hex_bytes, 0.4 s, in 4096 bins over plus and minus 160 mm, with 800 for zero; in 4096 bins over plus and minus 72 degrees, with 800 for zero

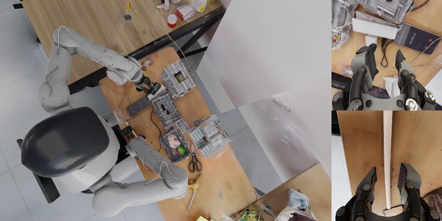R -172 1327 -49, -9 99 11, 79 0 62, 40. L -111 1186 265, 28 94 -21, -61 0 -79, 31. Camera 1347, 0 99 11, 100 0 0

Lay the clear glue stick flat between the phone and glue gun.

88888D59A8047FE7FCAB8800800800800800800BA1
